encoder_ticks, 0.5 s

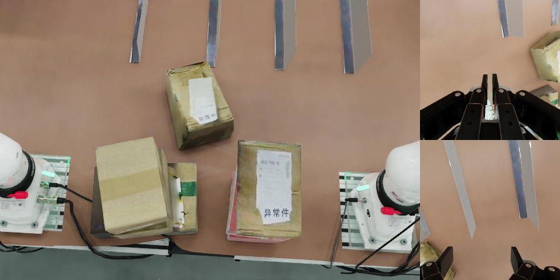R joints 7 2 6 -103 8 99 25, 520 -363 354, -14 12 -98, -24 -97 -9, 78. L joints -17 -20 8 -124 -10 103 5, 436 411 384, -6 -18 -98, -22 -96 19, 9. Camera -231 -14 1160, 31 0 -95, 4 -100 1
2128,2070,2120,878,2143,3171,2327,78,1855,1825,2143,640,1937,3224,2101,9

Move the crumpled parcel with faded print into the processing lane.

2157,2010,2150,750,2222,3256,2474,79,1808,1720,2135,471,1851,3328,2172,0
